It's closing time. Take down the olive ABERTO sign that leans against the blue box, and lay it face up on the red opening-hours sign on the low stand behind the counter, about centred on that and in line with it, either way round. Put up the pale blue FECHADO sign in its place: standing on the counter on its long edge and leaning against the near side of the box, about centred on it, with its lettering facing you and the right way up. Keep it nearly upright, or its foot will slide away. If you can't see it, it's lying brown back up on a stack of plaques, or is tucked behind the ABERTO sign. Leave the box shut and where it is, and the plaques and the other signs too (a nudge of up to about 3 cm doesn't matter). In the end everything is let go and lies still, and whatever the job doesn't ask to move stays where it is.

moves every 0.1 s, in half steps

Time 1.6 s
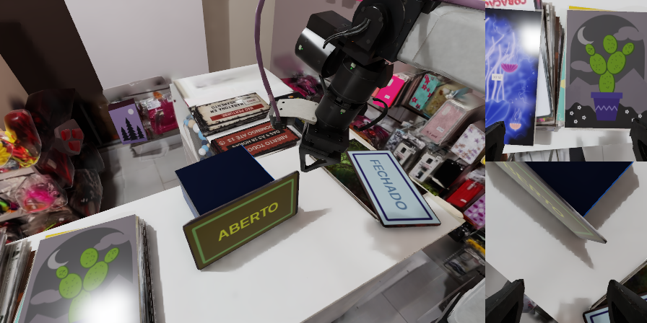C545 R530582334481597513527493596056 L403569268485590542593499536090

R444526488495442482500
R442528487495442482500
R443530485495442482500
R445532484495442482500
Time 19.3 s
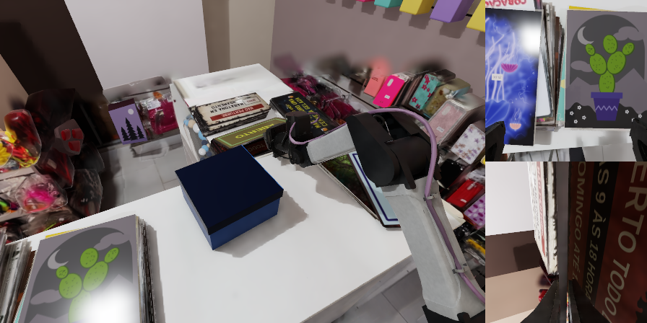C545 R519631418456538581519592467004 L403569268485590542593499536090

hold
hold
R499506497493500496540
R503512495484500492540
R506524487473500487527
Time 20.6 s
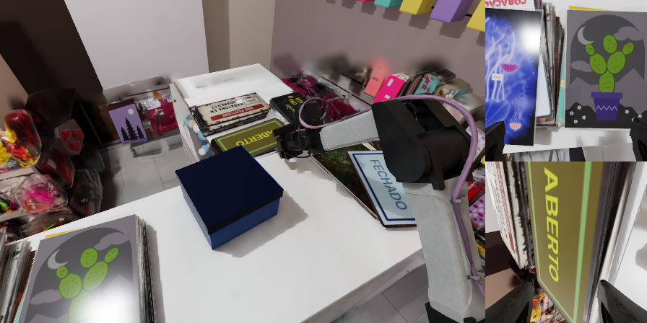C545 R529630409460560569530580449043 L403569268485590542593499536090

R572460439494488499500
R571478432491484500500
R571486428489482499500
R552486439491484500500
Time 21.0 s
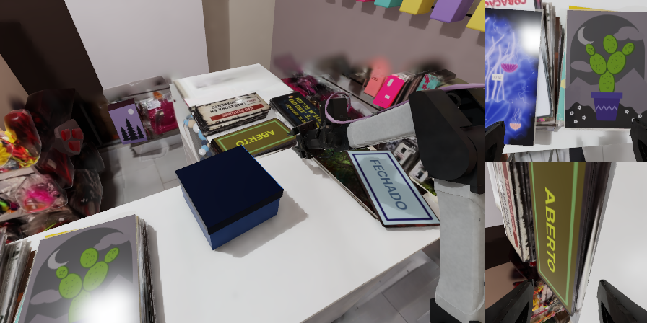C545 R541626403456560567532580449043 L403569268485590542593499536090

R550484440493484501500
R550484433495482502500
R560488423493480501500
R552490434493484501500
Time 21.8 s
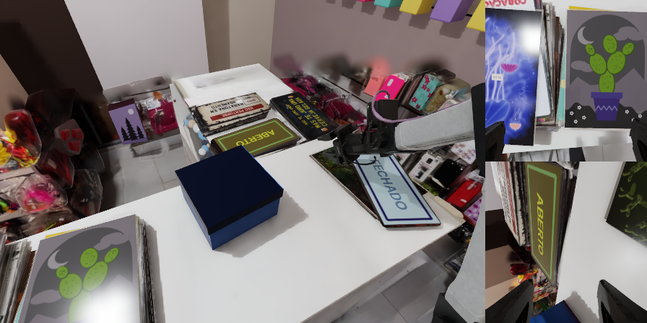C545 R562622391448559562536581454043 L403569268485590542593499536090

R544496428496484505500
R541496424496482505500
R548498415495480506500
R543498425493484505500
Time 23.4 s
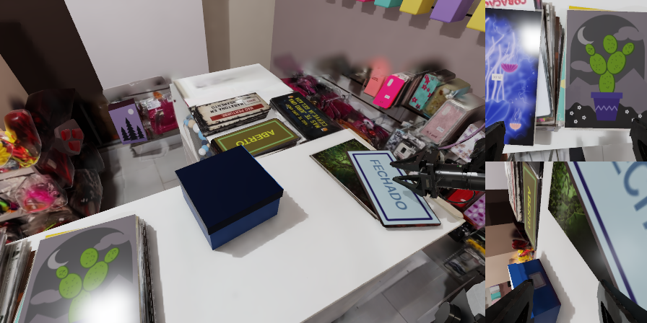C545 R604620361438550560538586468043 L403569268485590542593499536090

R521498430503492517500
R518506426501492521500
R524510418502494523500
R516506430500496522500
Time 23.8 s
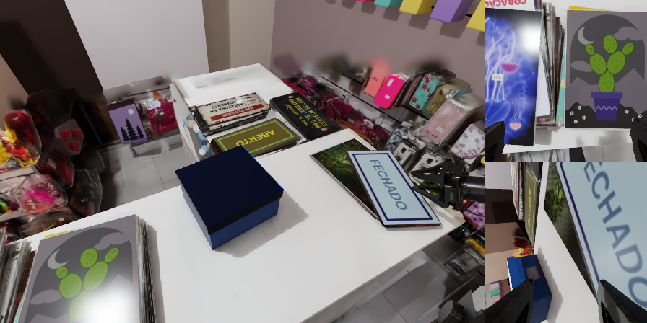C545 R614621353438547563538588472043 L403569268485590542593499536090

R514506431502496523500
R511506432506494525500
R520510427507496528500
R512504435505498527500
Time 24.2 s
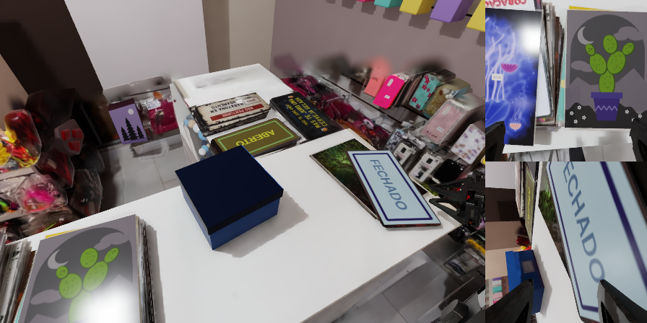C545 R624626345437542565537590477043 L403569268485590542593499536090

R504502437505498527500
R498500445507498528500
R498502450506498529500
R497502452503500530500
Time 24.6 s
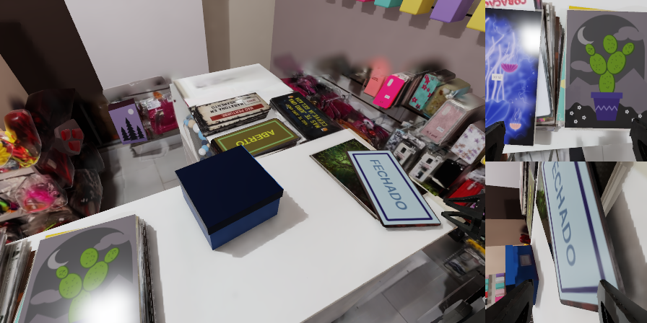C545 R630630338435537567535592483043 L403569268485590542593499536090

R491492460501500530500
R485486468499500529500
R480486472498500528500
R479488474495500529500
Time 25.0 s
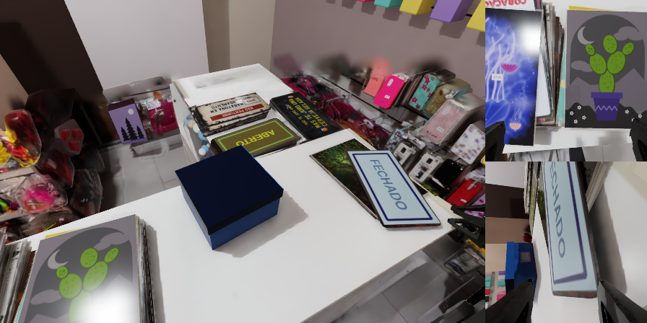C545 R633632335434533568534593488043 L403569268485590542593499536090

R481490475494502530500
R480490477492502530500
R480488477492502530500
R480488477492500530500
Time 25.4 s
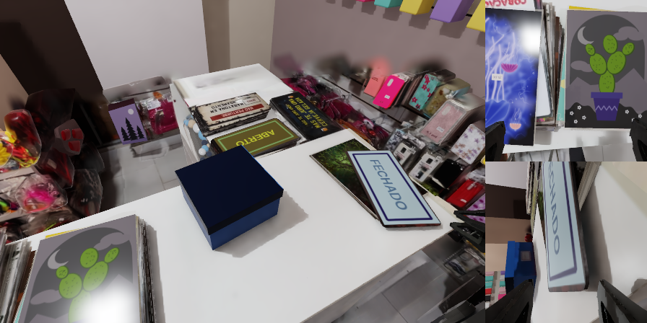C545 R634634333434531569533594489043 L403569268485590542593499536090

R478486481492500530500
R475484483490500529500
R470480483489500528500
R469478485489500528500
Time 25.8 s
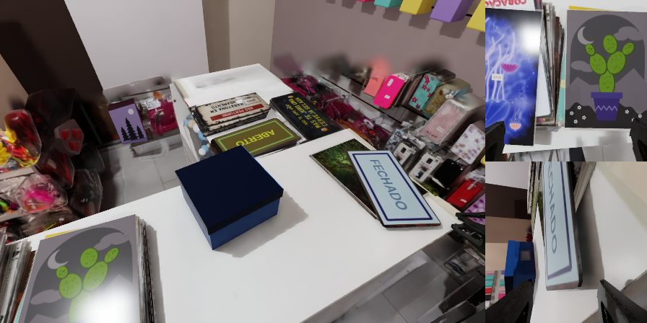C545 R635635333434530569533594491043 L403569268485590542593499536090

R469478485489500528500
R469478485488500530500
R471480486489500528500
R475484488489500523500
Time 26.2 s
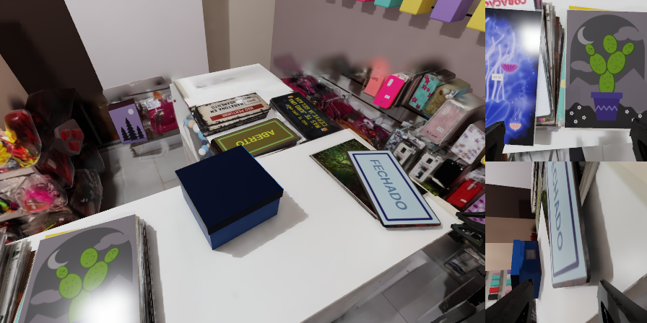C545 R633634332433528569528595489043 L403569268485590542593499536090

R480488490490500520500
R487490494493500514500
R493494496496500509500
R496496498
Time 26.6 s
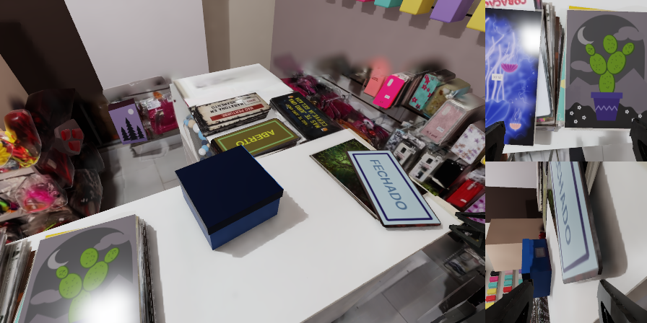C545 R632632331431525568522597486043 L403569268485590542593499536090

hold
hold
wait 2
R499512502500500500500
R496522503501500503500
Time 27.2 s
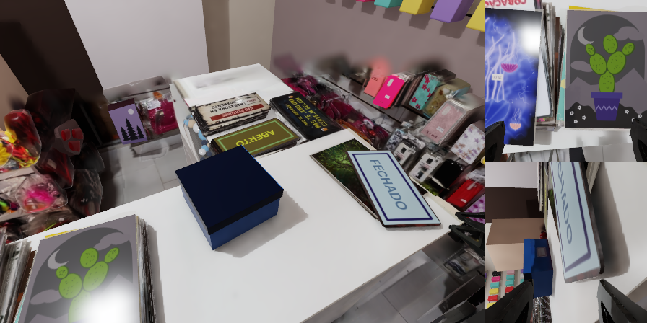C545 R631632331431525568520597486043 L403569268485590542593499536090

R496530505
R496532507504500502500
R499522511505500498500
R499512515507500495500
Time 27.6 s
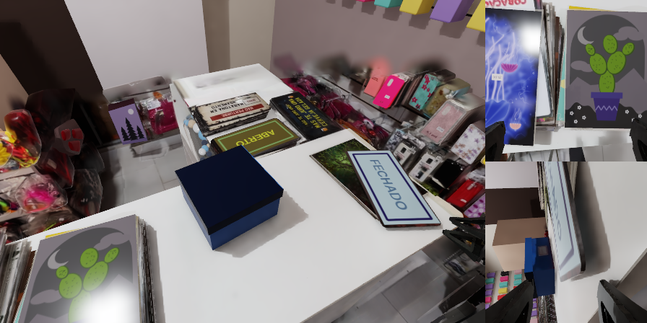C545 R630637330429522567515597483043 L403569268485590542593499536090

R498504521508502493500
R494502526509502491500
R487502531508502493500
R483498534506500492500
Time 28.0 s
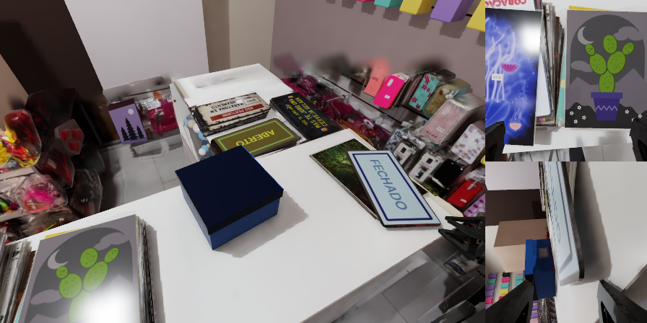C545 R628637331430521568514598484043 L403569268485590542593499536090

R489498532505500489500
R494500526506498487500
R495500524507498486500
R494500526507498486500
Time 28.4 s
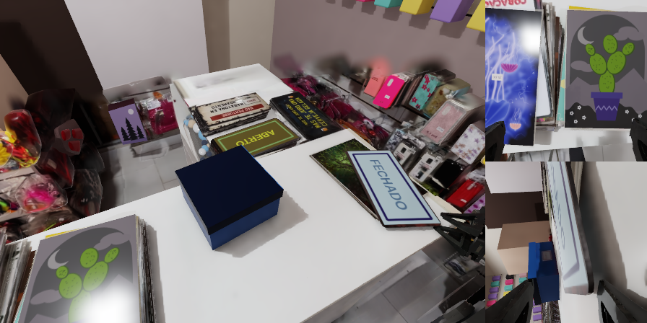C545 R626637334430520569512598484043 L403569268485590542593499536090

R491502527507498486500
R490502526505496485500
R494502522505496485500
R498504517505496485500
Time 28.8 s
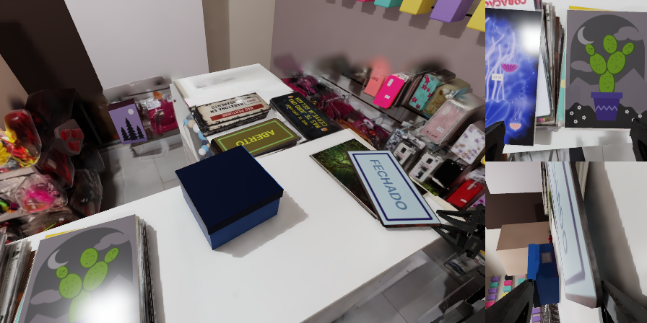C545 R625637335431520569513598484043 L403569268485590542593499536090

R501504516506496487500
R502504514506496487500
R502504514507496486500
R502504514507496486500
R501504512506496487500
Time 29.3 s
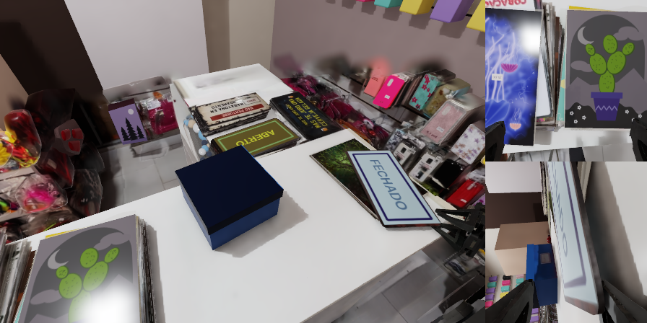C545 R624637337431521569515598485043 L403569268485590542593499536090

R503504508505496489500
R503502504503498495500
hold
hold
hold
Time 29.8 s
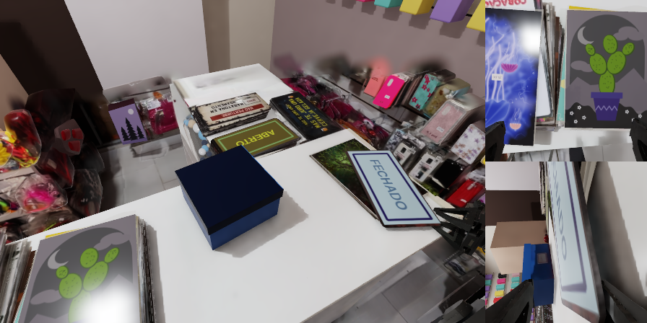C545 R624637337431522569517598487043 L403569268485590542593499536090

R503502499499500497460
R503500499499500497460
R501494498499502502479
R499492497498500504494
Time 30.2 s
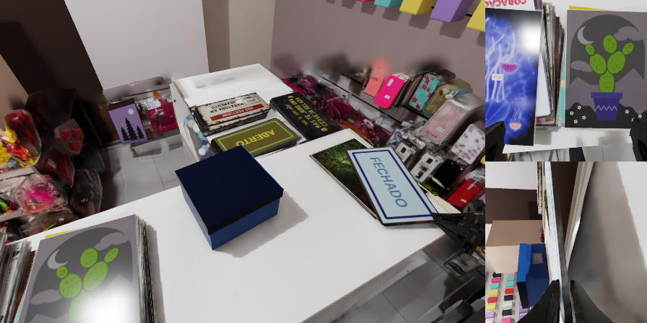C545 R625638338431523569520597488006 L403569268485590542593499536090

R499494497498500504495
R499494497498500504495
R499494497
R499494497
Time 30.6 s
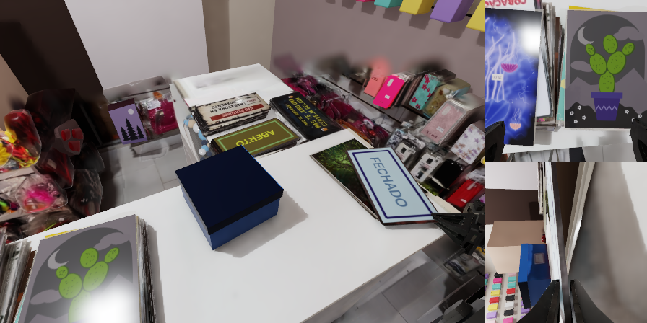C545 R625637338431522569519597487006 L403569268485590542593499536090

R499496497
hold
R499480497
R499460497
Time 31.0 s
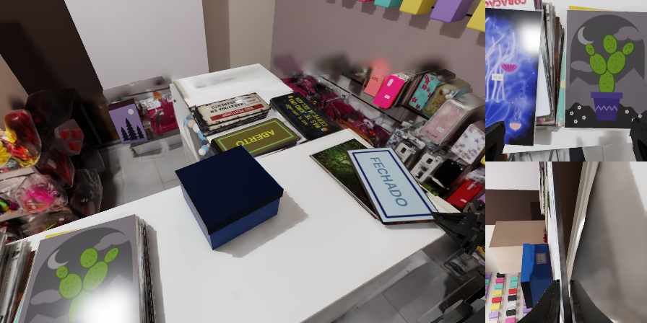C545 R624636338431522569518598487006 L403569268485590542593499536090

R492434498502498496495
R481418497504494495495
R455418496510488494496
R433422496515482492497
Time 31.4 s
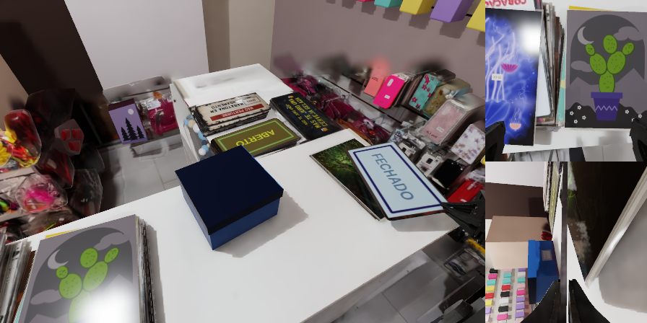C545 R622625337429524567524597491004 L403569268485590542593499536090

R404426495524476487497
R395422500535474484497
R393420501541474480497
R396420503544474479497
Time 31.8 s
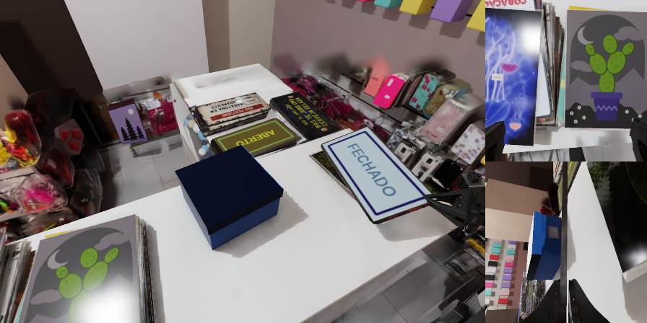C545 R605614336420524555535593509004 L403569268485590542593499536090

R405428503542478483497
R415434505540480486497
R435446506533486492497
R435450506534486494497
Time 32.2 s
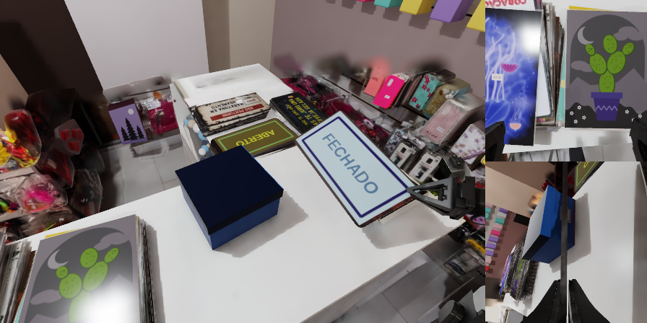C545 R591607334414526545542586530004 L403569268485590542593499536090

R429448503534484494497
R438454503530488497497
R435452501532486498497
R431454500534484499497
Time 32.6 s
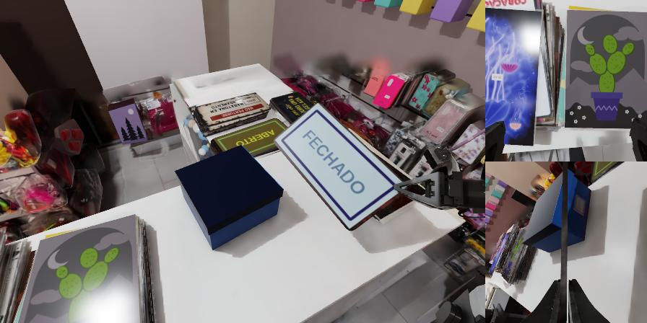C545 R581602333411528535543577547004 L403569268485590542593499536090

R445460502528488502497
R440460500530484502497
R436460498533480501497
R427460494536474500497
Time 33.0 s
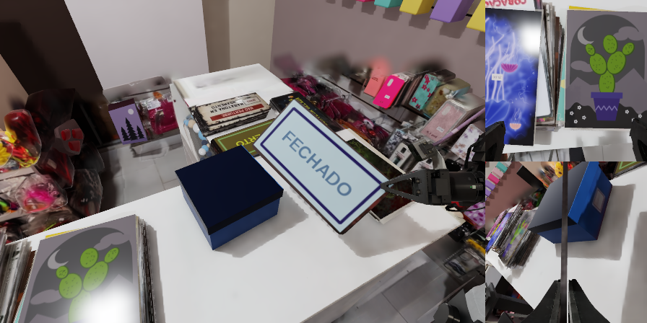C545 R571598331408529524538568563004 L403569268485590542593499536090

R419462487538468501497
R427468486536468500497
R433472487536466500497
R436476489534464499497
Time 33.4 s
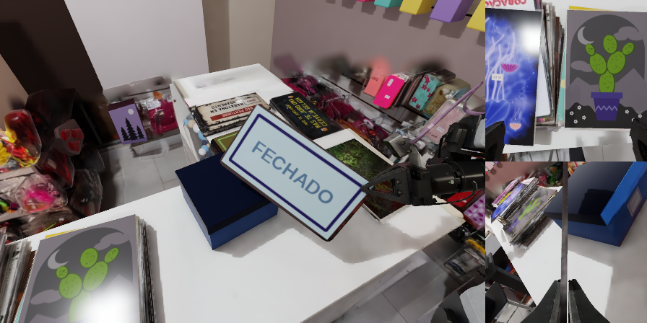C545 R559596327405531507524555580004 L403569268485590542593499536090

R440476491535464497497
R444480492535462497497
R447482494532462498497
R452486499532460498497
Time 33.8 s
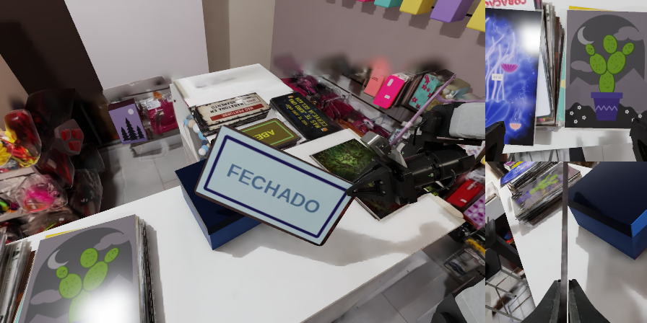C545 R551595324408538490506540592004 L403569268485590542593499536090

R453492501528460498497
R456502508524460496497
R459510511521460494497
R462514519521460493497
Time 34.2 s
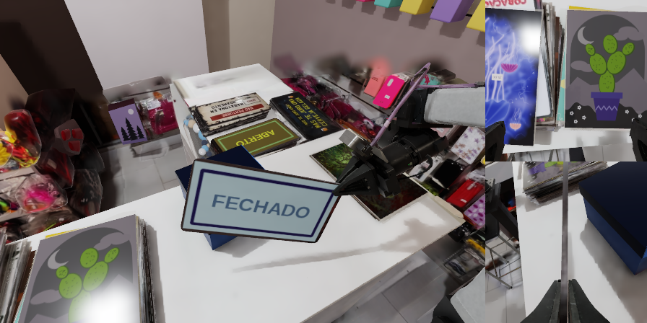C545 R544596325416547475485525596004 L403569268485590542593499536090

R461516525520460492497
R463522535520460490497
R464528542519462489497
R466534552520464487497
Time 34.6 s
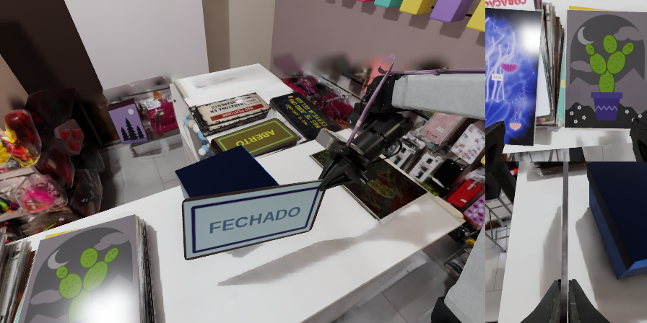C545 R539600331428560464465514593004 L403569268485590542593499536090

R467536555518468486497
R473528542511478492497
R478526532505484494497
R481526526501490498497
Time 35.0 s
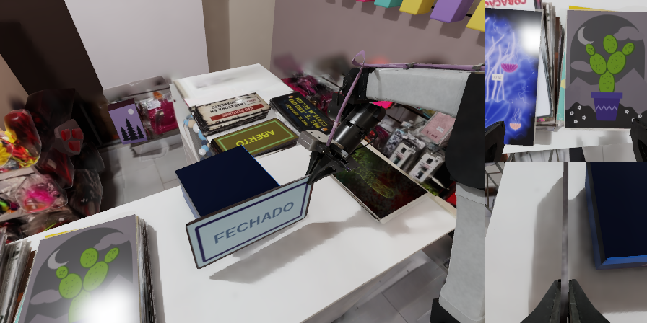C545 R536604339439570462454508588004 L403569268485590542593499536090

R479524525500492500497
R476524522499492502497
R477518515498494504497
R478516514497496505497
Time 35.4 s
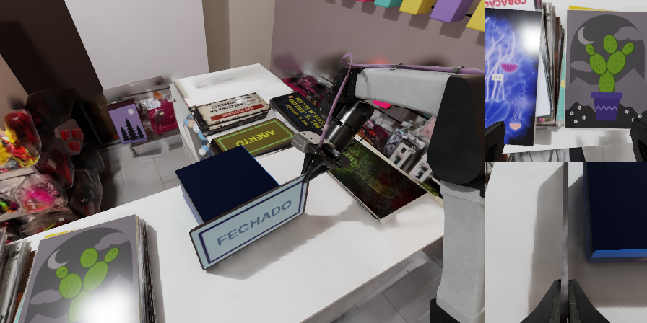C545 R535607343444573461450507586004 L403569268485590542593499536090

R479516512495498506497
R479516512494500508497
R477518511494500508497
R477520511495500506497
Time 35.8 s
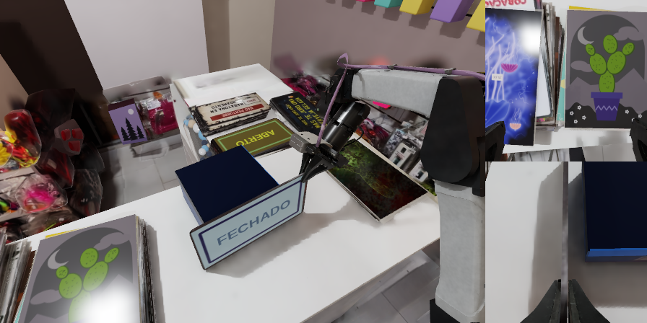C545 R535608344444573461450508586004 L403569268485590542593499536090

R480518510495500506497
R480516508495500506497
R486516506495500506497
R486514506496502505497
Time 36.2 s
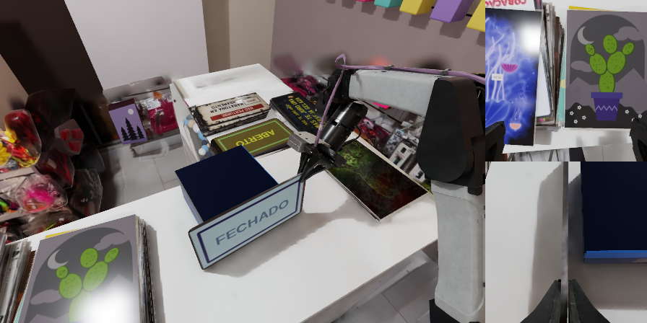C545 R534609344444573460449508586004 L403569268485590542593499536090

R487514505496502505497
R487516505497502505497
R487514505497500505497
R488510505
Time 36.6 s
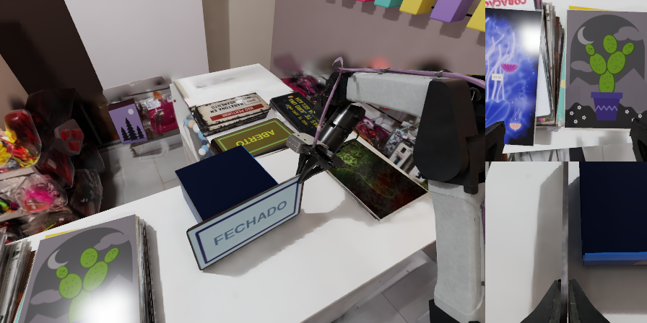C545 R533610344443571459449509586004 L403569268485590542593499536090

R491506505
R496500505
R498500504
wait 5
R499500502502500501540
